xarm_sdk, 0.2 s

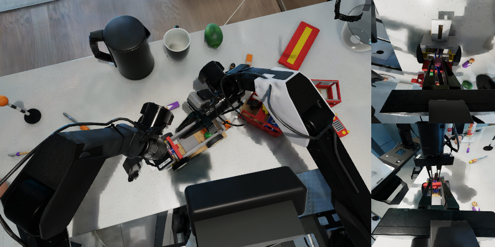R 329 30 139, -44 86 -26, 90 39 -22, 19. L 289 87 85, 0 -26 -96, 91 39 -11, 15. Camera 169 52 816, 26 -5 -96, -18 -98 0
right.set_servo_cartesian([329.0, 30.1, 138.5, -140.0, -69.8, 75.1])
right.set_gripper_position(159)
left.set_servo_cartesian([289.1, 87.2, 85.0, -173.8, 14.0, 114.6])
left.set_gripper_position(130)

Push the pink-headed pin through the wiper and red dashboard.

right.set_servo_cartesian([330.4, 26.4, 139.1, -138.9, -69.8, 74.5])
right.set_gripper_position(151)
left.set_servo_cartesian([290.0, 86.3, 85.0, -173.5, 13.8, 114.5])
left.set_gripper_position(0)
